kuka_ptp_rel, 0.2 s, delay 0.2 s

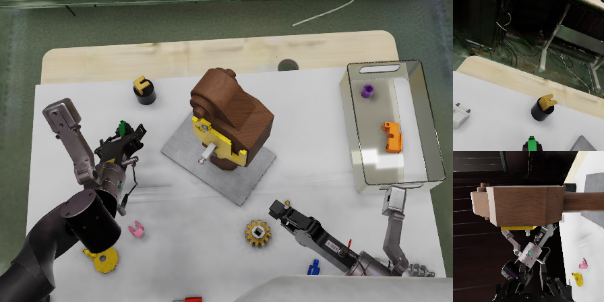R joints -29 40 -33 -108 102 7 25, 269 -25 199, 63 77 -6, -5 -3 -100, 20. L joints -8 49 51 -96 -82 -9 33, 454 251 83, 80 -3 -60, 21 -92 33, 12. Camera 112 64 964, 32 -1 -95, -3 -100 0

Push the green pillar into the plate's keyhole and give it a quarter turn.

R: GRIP(21.4)
L: PTP_REL {A1 3.25, A2 2.87, A3 -4.64, A4 -1.50, A5 -5.78, A6 4.20, A7 -8.74}
L: GRIP(0.0)
